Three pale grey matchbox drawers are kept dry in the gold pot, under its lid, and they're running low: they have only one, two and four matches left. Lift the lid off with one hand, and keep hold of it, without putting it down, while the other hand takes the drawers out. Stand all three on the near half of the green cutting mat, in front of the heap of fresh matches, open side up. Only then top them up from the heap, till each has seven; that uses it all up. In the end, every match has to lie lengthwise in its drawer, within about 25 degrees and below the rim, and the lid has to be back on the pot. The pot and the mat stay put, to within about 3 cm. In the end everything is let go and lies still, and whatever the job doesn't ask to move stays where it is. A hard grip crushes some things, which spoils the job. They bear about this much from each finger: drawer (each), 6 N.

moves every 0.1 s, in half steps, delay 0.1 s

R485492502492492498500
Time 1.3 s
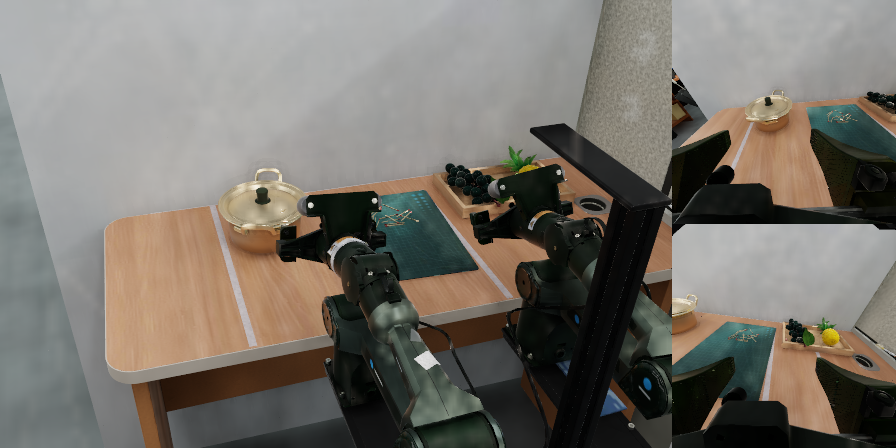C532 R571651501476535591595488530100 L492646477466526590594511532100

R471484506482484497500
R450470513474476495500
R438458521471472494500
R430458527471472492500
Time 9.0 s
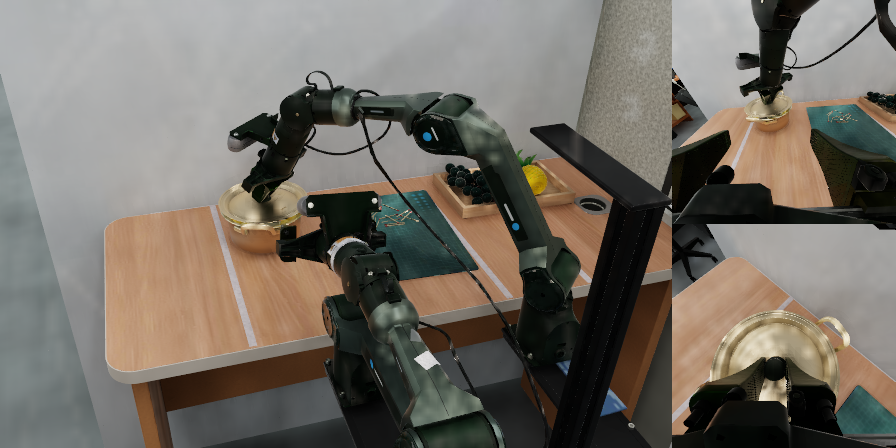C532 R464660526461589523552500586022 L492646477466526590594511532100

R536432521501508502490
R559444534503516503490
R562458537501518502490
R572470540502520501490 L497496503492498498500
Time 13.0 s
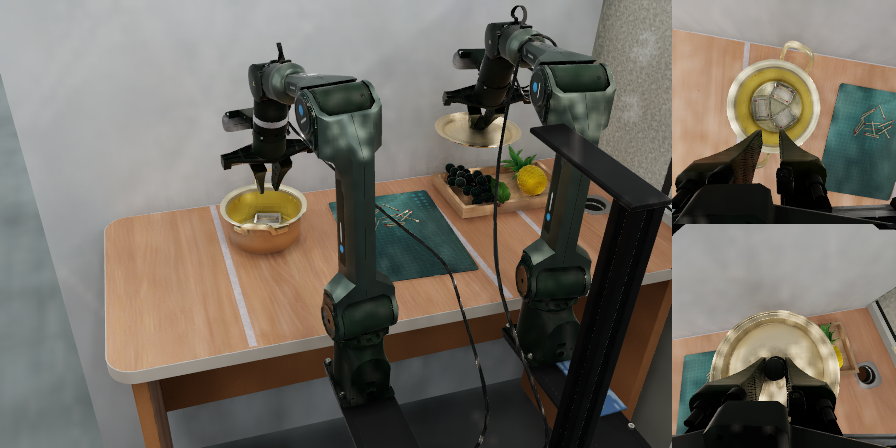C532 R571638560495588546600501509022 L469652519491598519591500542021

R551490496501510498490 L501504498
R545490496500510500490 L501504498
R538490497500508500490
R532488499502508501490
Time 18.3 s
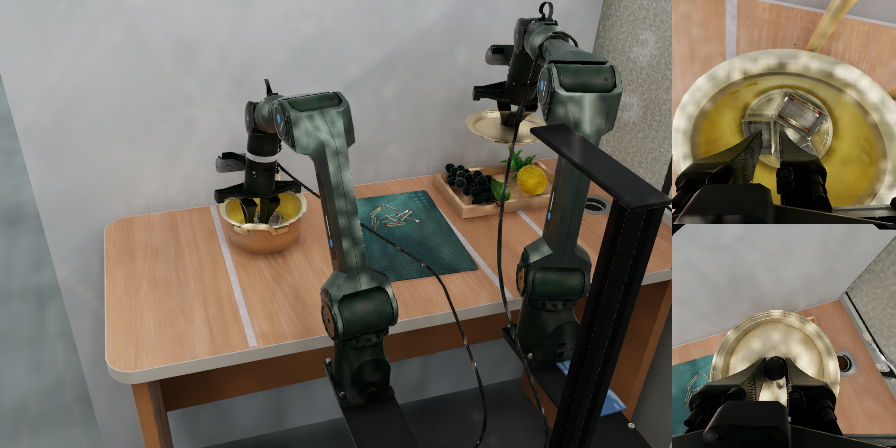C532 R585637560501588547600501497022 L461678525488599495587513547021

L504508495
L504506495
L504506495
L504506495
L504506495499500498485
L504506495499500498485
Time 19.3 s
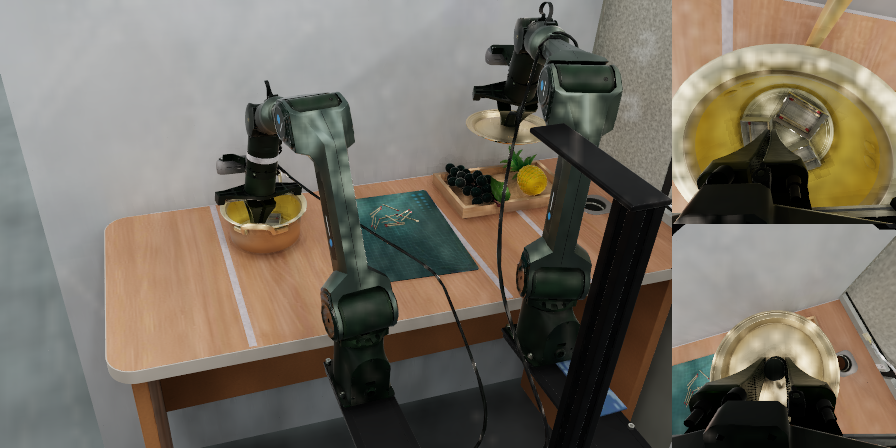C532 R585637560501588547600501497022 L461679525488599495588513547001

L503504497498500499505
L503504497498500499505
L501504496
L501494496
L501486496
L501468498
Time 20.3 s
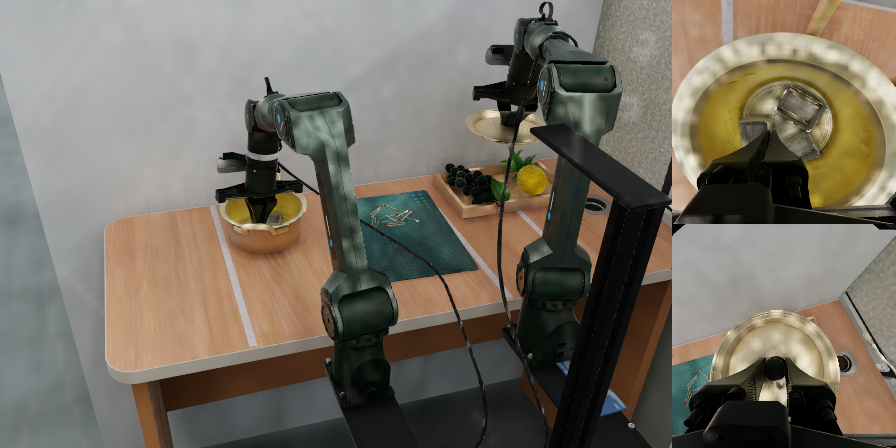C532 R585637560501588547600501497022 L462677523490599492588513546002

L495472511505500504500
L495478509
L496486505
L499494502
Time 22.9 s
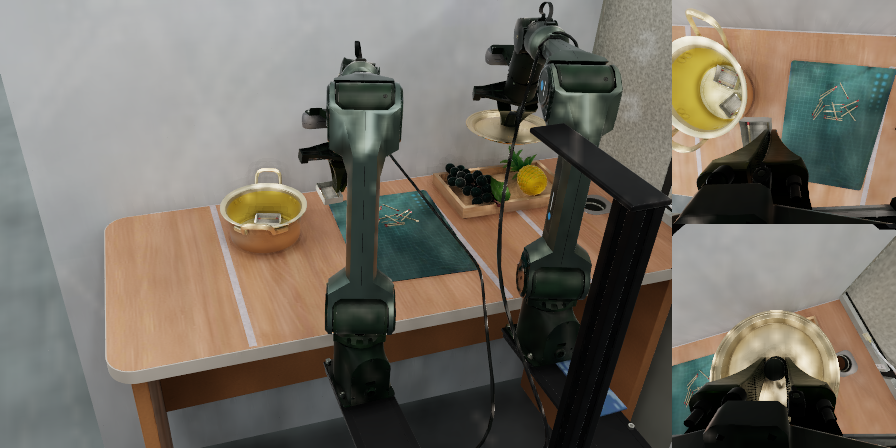C532 R585637560501588547600501497022 L502655524486598512593509536002

L569516491497502497500
L584518491497502495500
L561518491
L561520491495500496500
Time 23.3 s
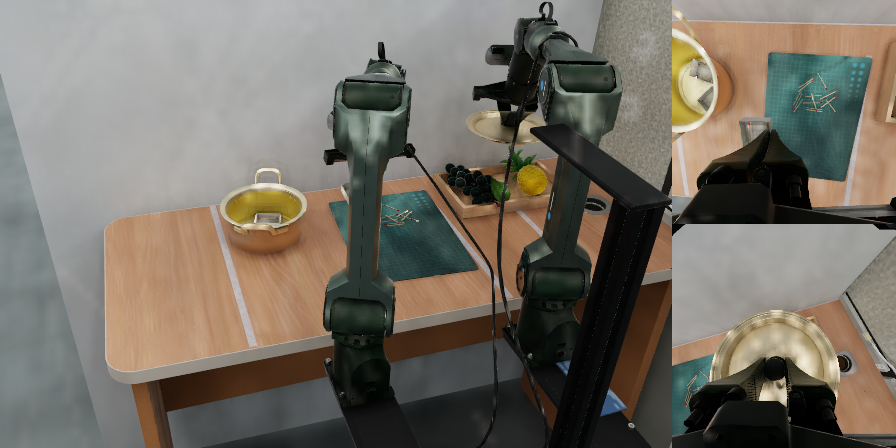C532 R585637560501588547600501497022 L514655524488598513594507533002

L569522491495502496500
L583524493495502496500
L562520495495502496500
L561522497495500496500
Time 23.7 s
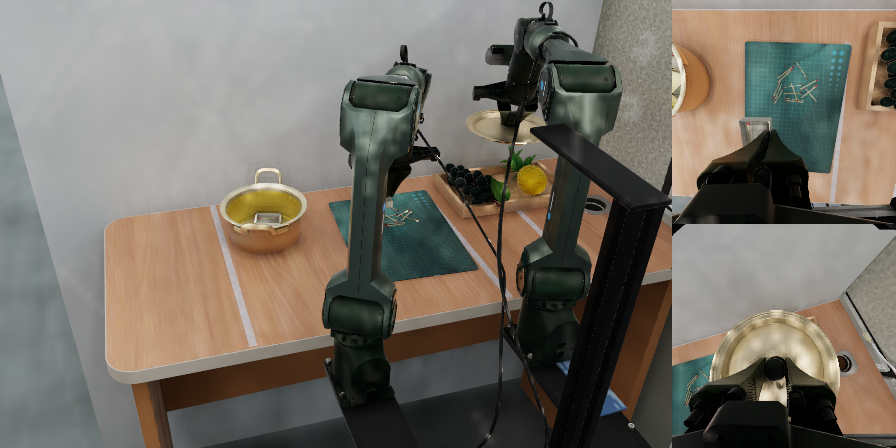C532 R585637560501588547600501497022 L525656523490599513595506530002

L570526497495502496500
L582532497495504496500
L562528495494502498500
L553542497489500501500
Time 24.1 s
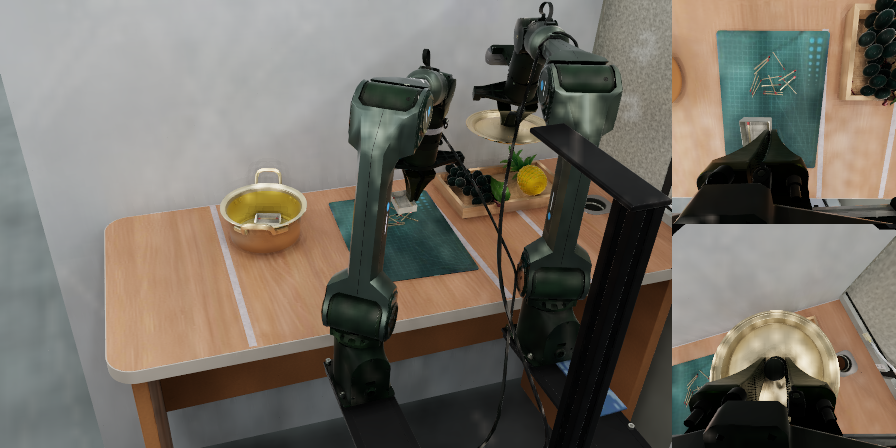C532 R585637560501588547600501497022 L537659522492599512596504527002

L549556497487500502500
L551564496484500504500
L541556495486500504500
L533550495488500505500
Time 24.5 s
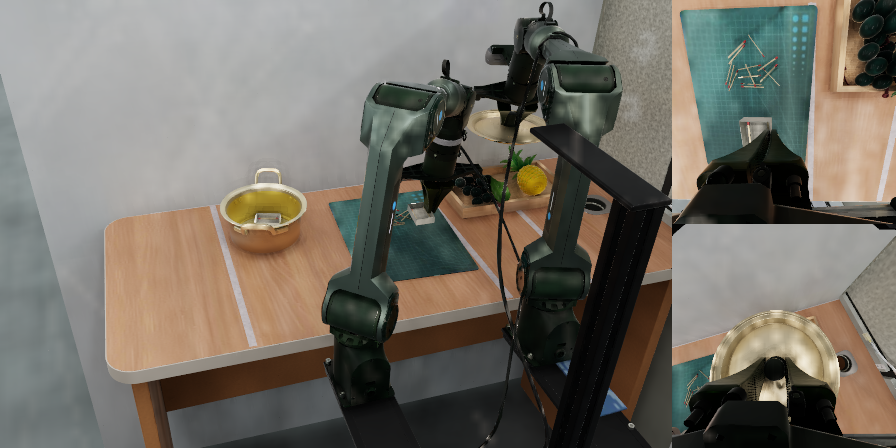C532 R585637560501588547600501497022 L545666522491599506597507525002

L524544497489498503500
L520542495491498504500
L516538496491498504500
L514534496493498504500
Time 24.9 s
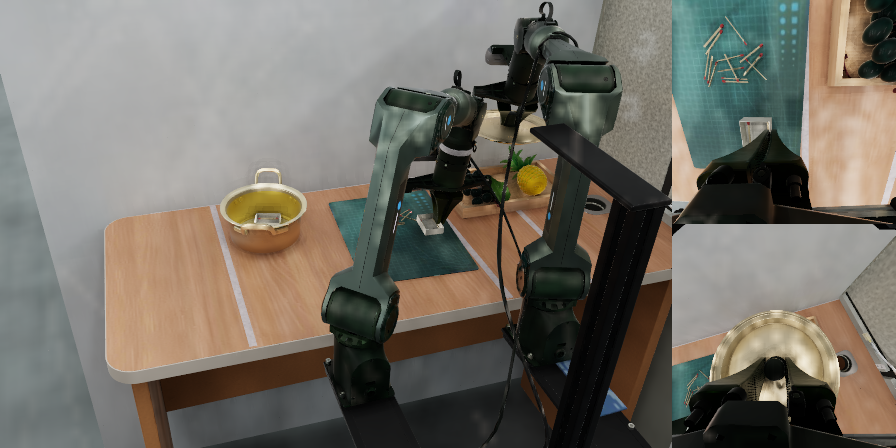C532 R585637560501588547600501497022 L549671522490599502597509524002

L511530497493498502500
L509528496493498502500
L509528496493500502500
L510528495493500502500
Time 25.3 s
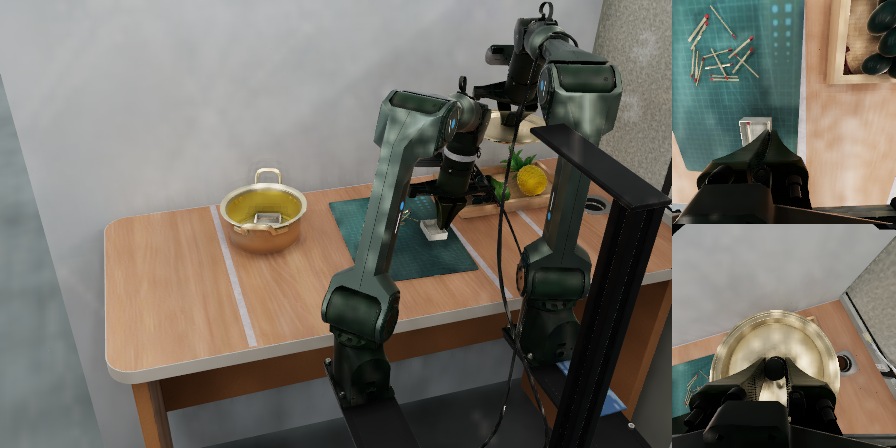C532 R585637560501588547600501497022 L551674522489599500597511524002

L508524494493498502500
L506518495495498503500
L501514496
L501514496
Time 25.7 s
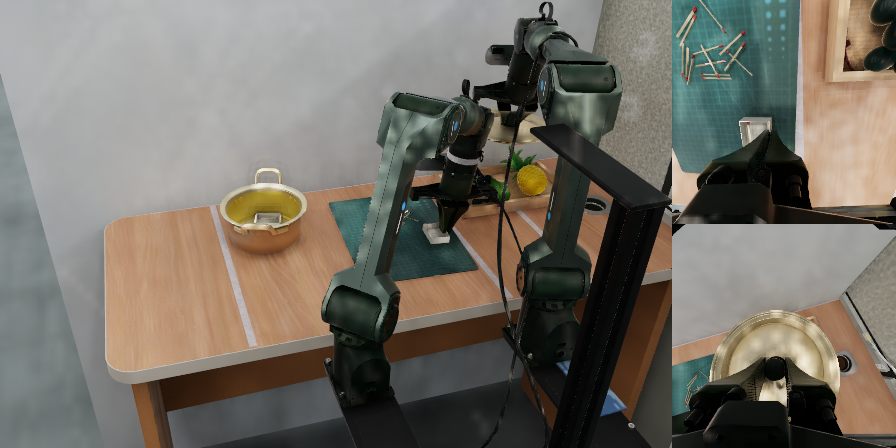C532 R585637560501588547600501497022 L552676522488599499597512523002

L499514496
L499514496
L499510496
L501506498
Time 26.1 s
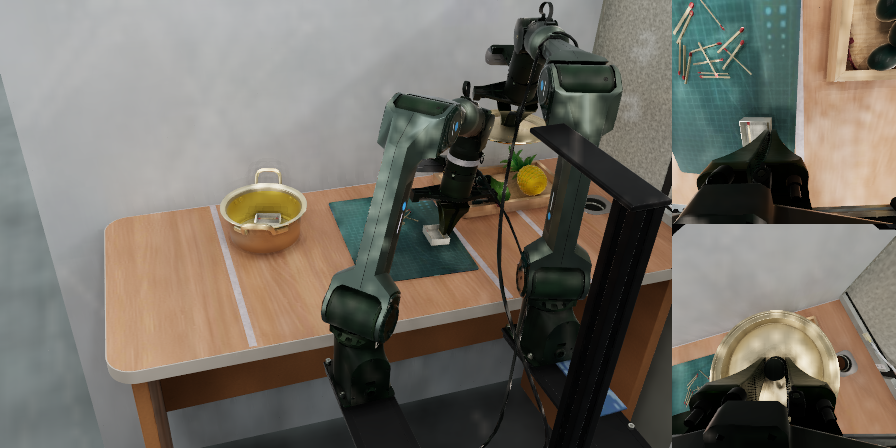C532 R585637560501588547600501497022 L552677522488599498596513523002

L501504498
hold
hold
hold
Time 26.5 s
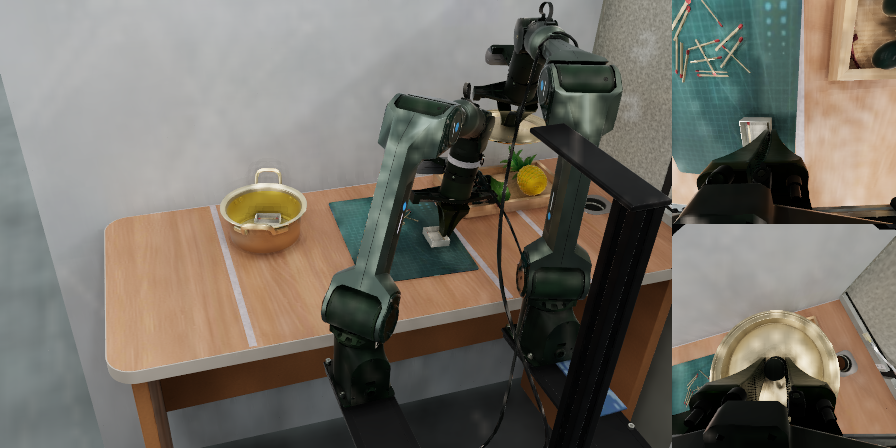C532 R585637560501588547600501497022 L552677522487599497596513524002

L499506498498500499500
L499512498496500501500
L499514496
L497514497
L498506499
L498504499
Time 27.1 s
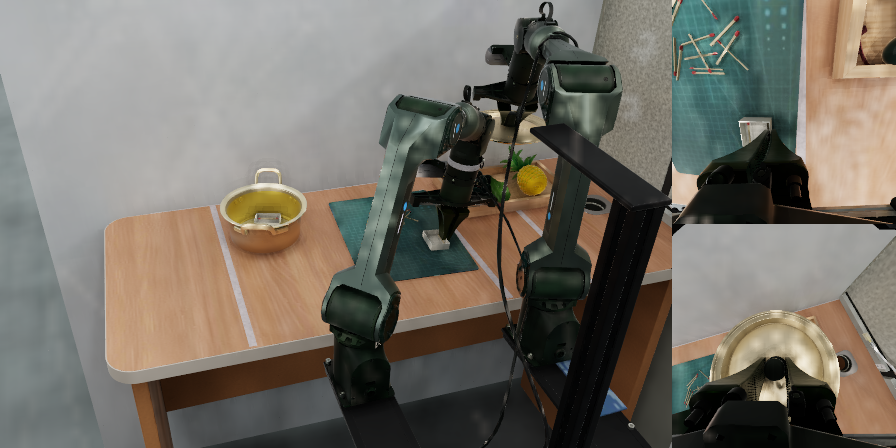C532 R585637560501588547600501497022 L552679521487599496596514524002

L498504499
L498504499
L498504499498500499510
L498504499498500499510
L498504499500500500505
hold
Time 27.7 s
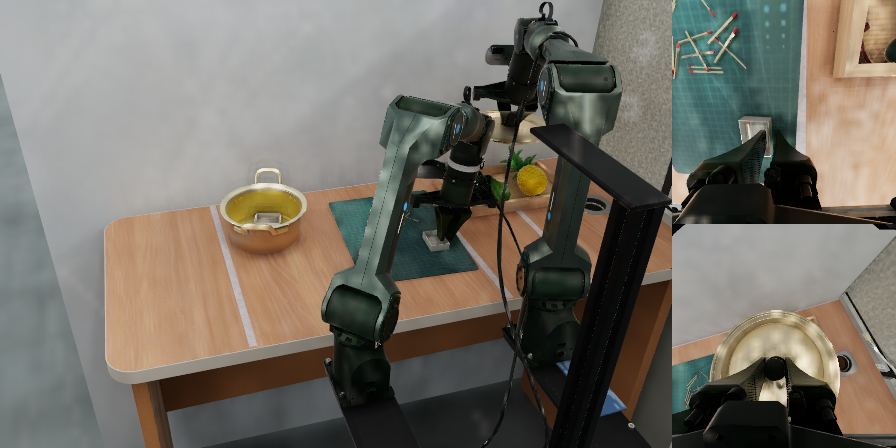C532 R585637560501588547600501497022 L552680521487599495596514524011

hold
hold
L499478502502502499500
L498458501507502498500
L482436503512506495500
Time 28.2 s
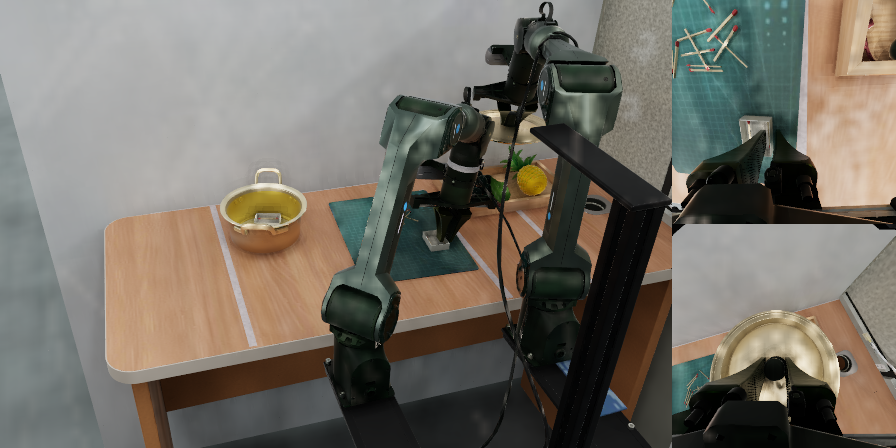C532 R585637560501588547600501497022 L552679521487599495596514524011

L463420504514512494500
L434410506517518492500
L414402508522520490500
L406424508519524493509
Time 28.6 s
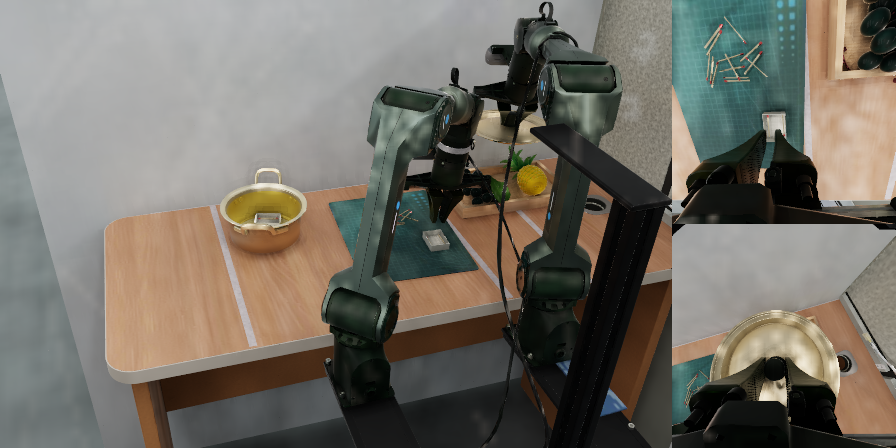C532 R585637560501588547600501497022 L546667521491600503598508518011

L410448509513526498509
L416468509510526501500
L419478508508524500500
L417480507508524500500
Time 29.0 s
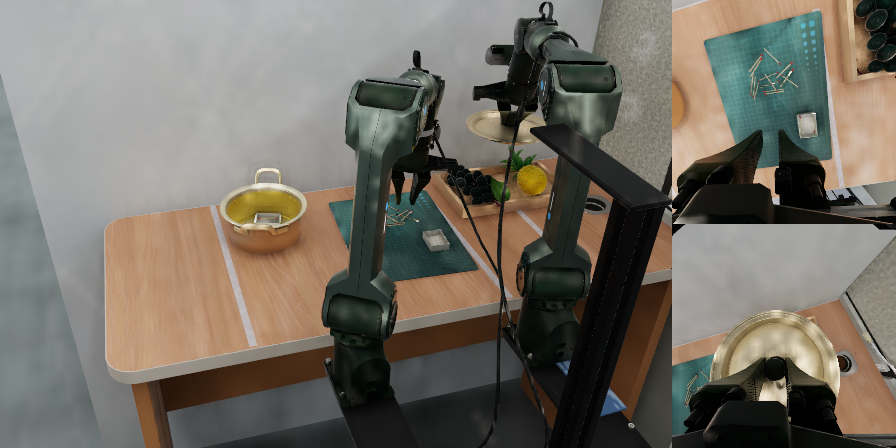C532 R585637560501588547600501497022 L530659522494599510600506505019

L414482508506522500500
L440484507506516500500
L440484507506516500500
L434482506506518502500
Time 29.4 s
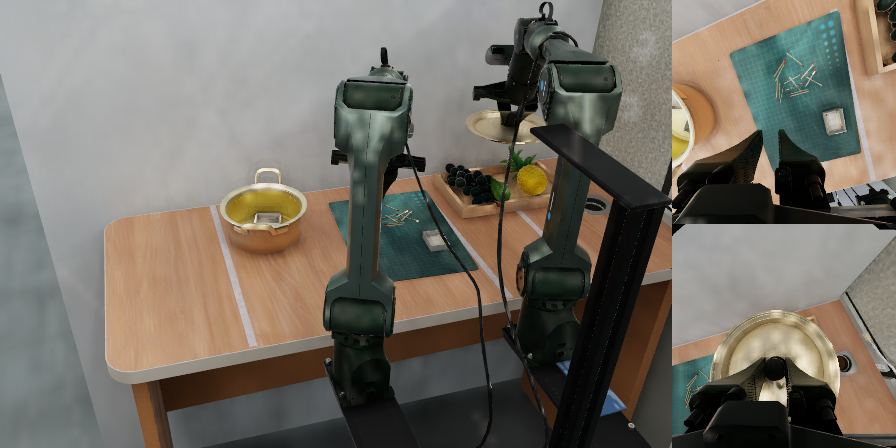C532 R585637560501588547600501497022 L517658523495599512600506494019

L421482506506520502500
L440484505506516502500
L440484507506516500500
L431484507506516500500
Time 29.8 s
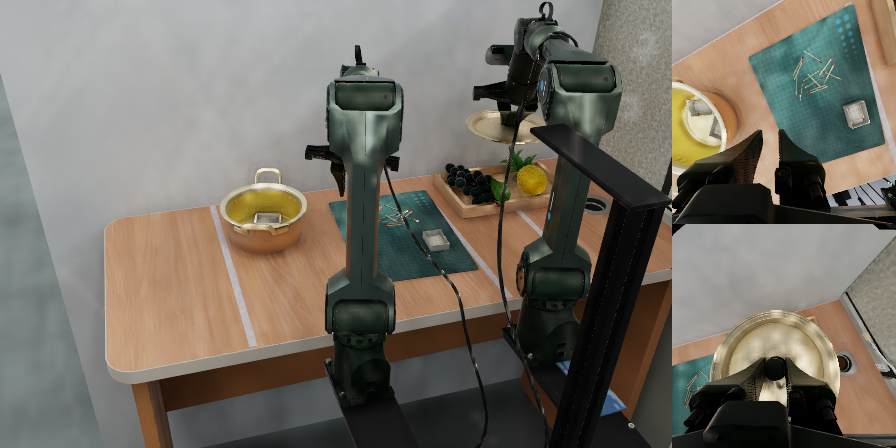C532 R585637560501588547600501497022 L506657523495599513599506485019

L419482508508520500500
L439480509508516502500
L438478513508516502500
L432476513508516502500
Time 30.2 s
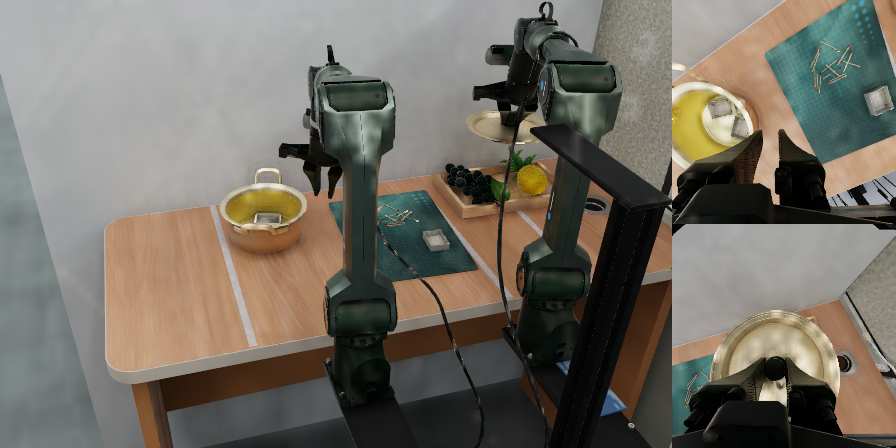C532 R585637560501588547600501497022 L494656523497599514597506476019

L419478512508520502500
L440488507504516501500
L440494505502518501500
L432498505502522501500
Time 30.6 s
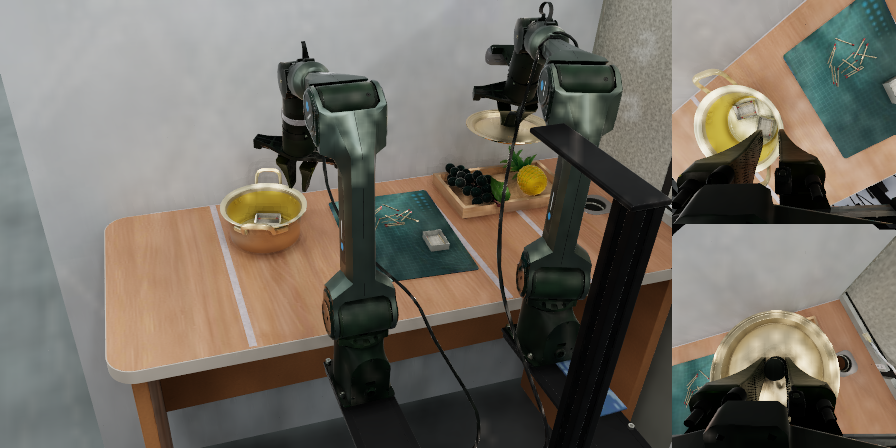C532 R585637560501588547600501497022 L482654524497598518594509467019

L429498507502524501500
L443526504495522494500
L462550503488518490500
L474564503482516489500
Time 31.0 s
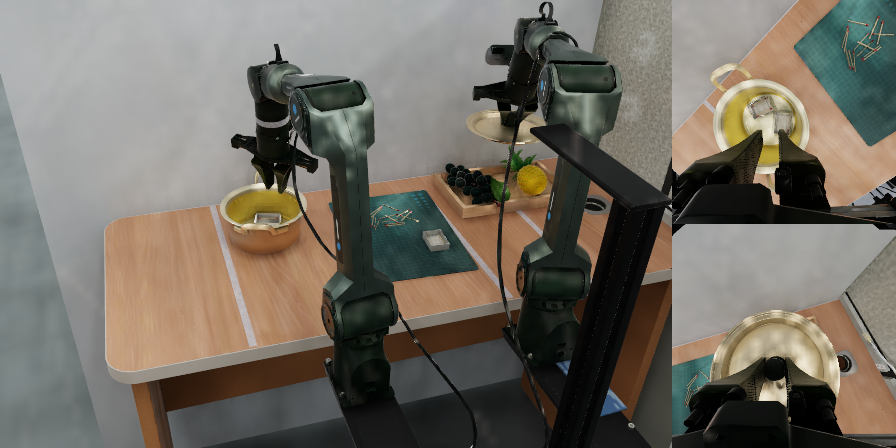C532 R585637560501588547600501497022 L472656525500599517590507456019

L484548504486512490500
L493538502490508493500
L497532503492506493500
L499530502493506494500
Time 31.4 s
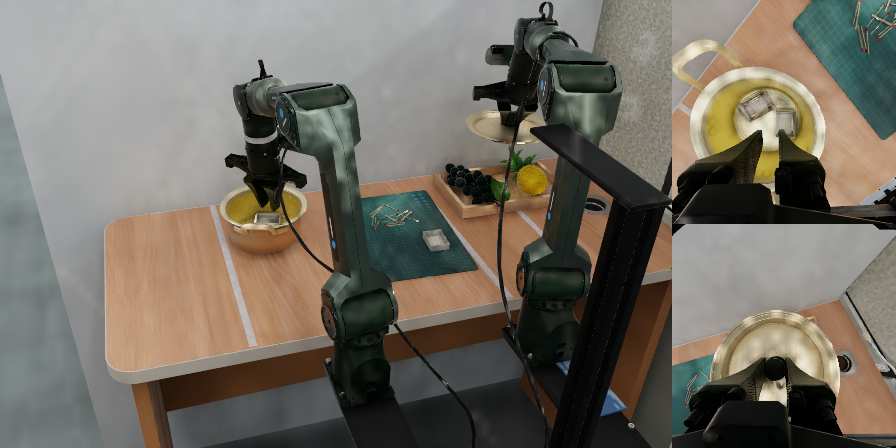C532 R585637560501588547600501497022 L469666525506599509587499450019

L499526502493506494500
L499518502495504494500
L501514504497502497500
L501512502497502497500
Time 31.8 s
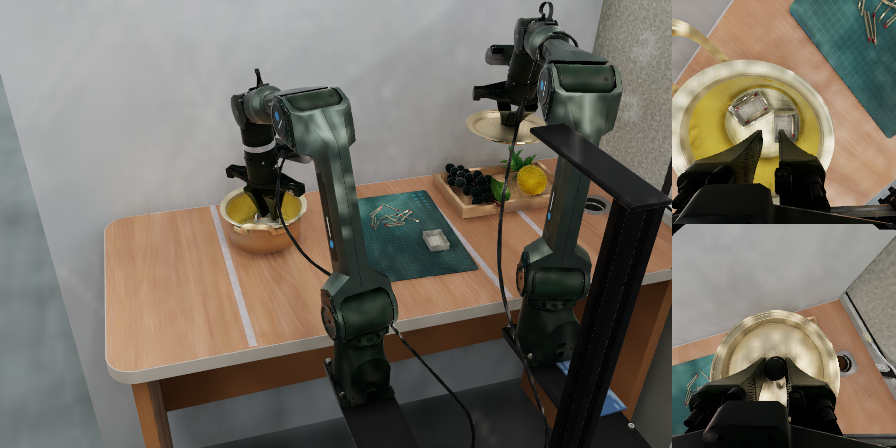C532 R585637560501588547600501497022 L469671525509600505585495448019

L501514504497502497500
L499514504497504497500
L499510504
L499502504
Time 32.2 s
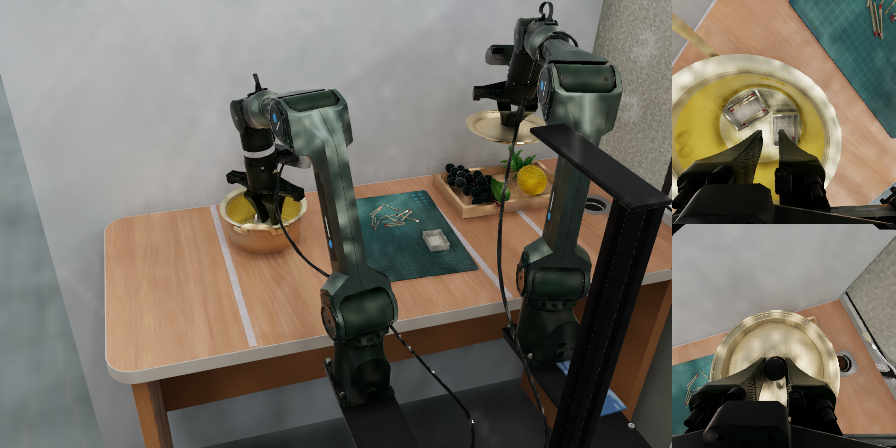C532 R585637560501588547600501497022 L469674525510599502584493447019

L499498504
L499496504
L501496504
L501496504
L499496502
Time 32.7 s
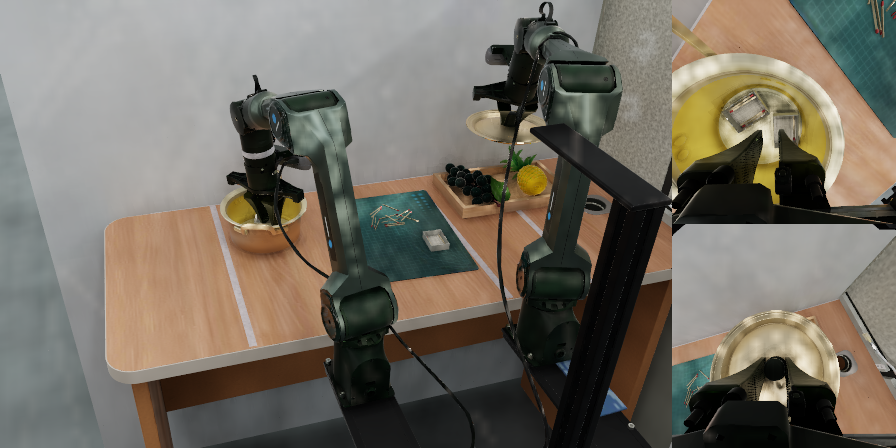C532 R585637560501588547600501497022 L469674525510599502584493446019

hold
hold
hold
hold
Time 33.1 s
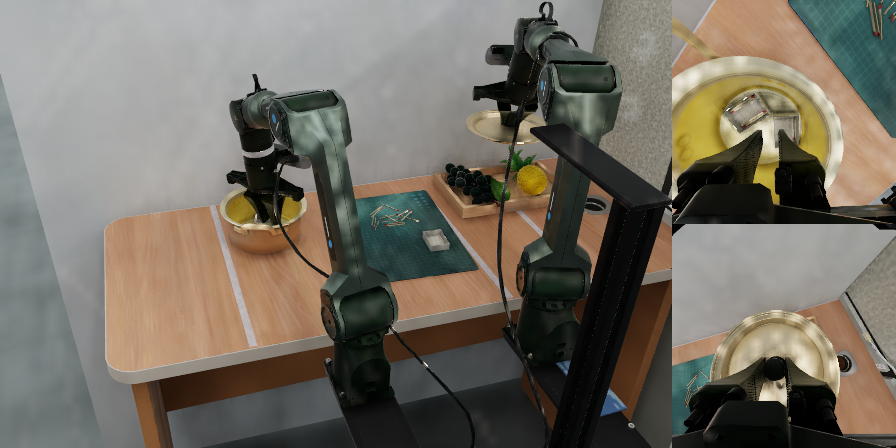C532 R585637560501588547600501497022 L469674525511599502584492446020

L504520495495500496500
L506534493491500495500
L506532493493500496500
L506522495
L505512497496500499500
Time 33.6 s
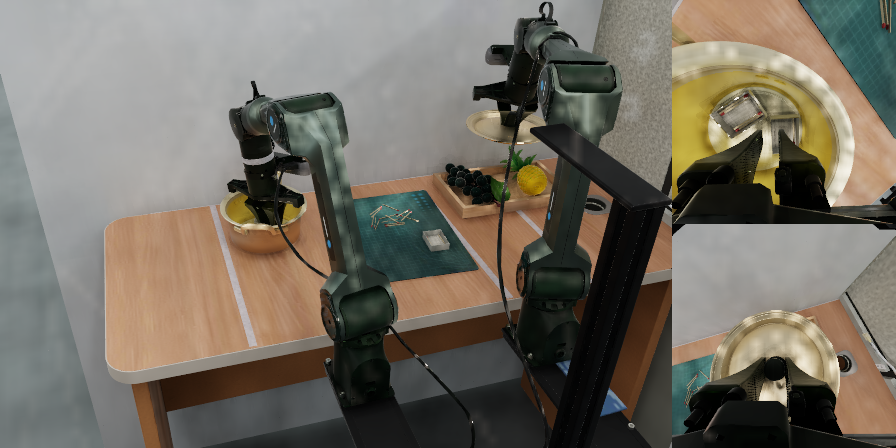C532 R585637560501588547600501497022 L470678524513599499584489447020

L503510497
L503508497
L502504499
hold
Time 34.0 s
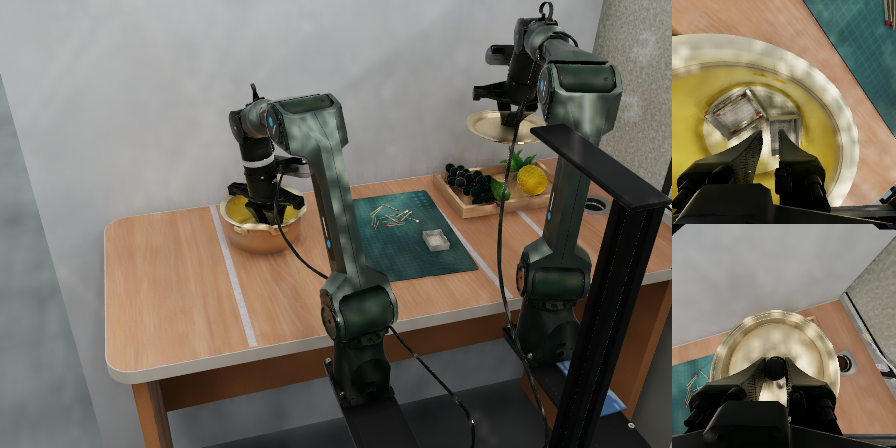C532 R585637560501588547600501497022 L470679524513599498584487447020

L502502499500500500486
L501502498500500500486
L501502498500500500495
hold
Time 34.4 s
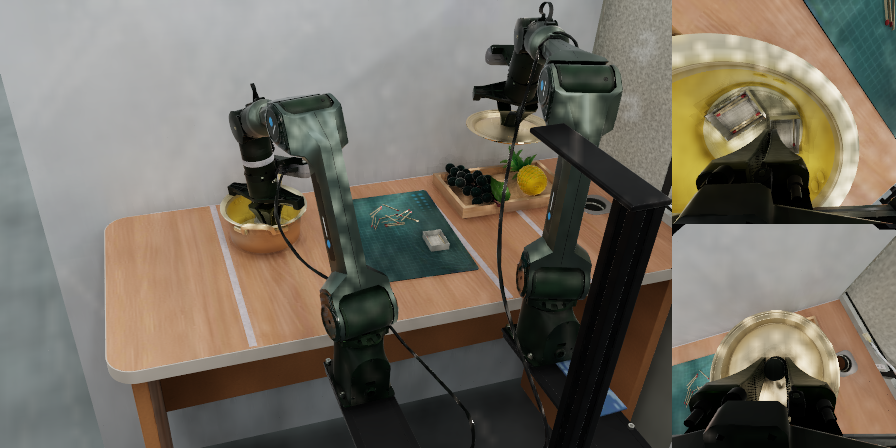C532 R585637560501588547600501497022 L470679524513599498584487447002

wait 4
L501492498
L501484496502500501500
L501466496506500502500
L501450498509500505500
L499456502509500505500
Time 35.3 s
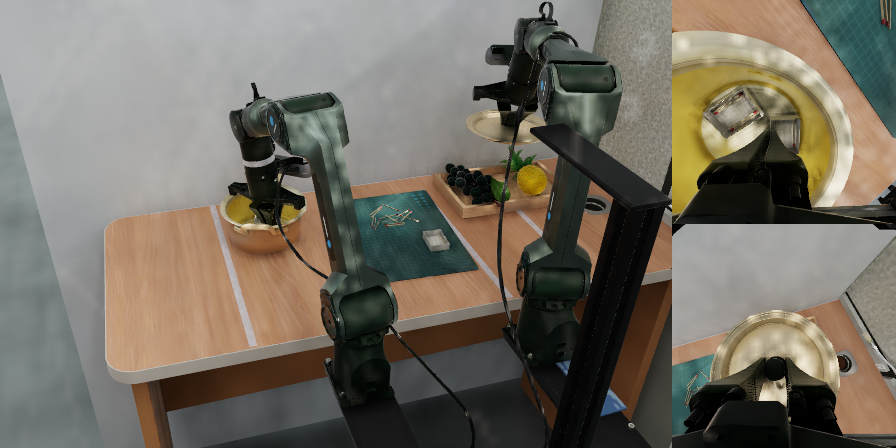C532 R585637560501588547600501497022 L470678523513599498584488447001

L499470502
L500484500
L500490500
L499488502
